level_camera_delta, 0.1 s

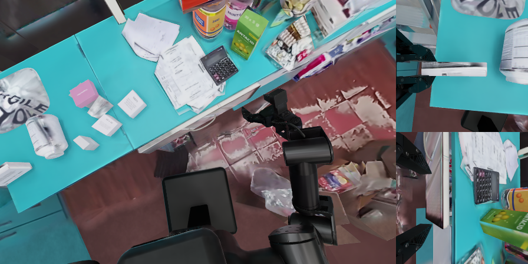R 228 779 242, -35 71 61, 87 0 49, 103. L -777 678 -97, 8 99 6, 57 1 -82, 26. Camera 769, -1 99 14, 100 1 0

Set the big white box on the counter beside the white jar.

R500500500500500500500 L500519498499500500489
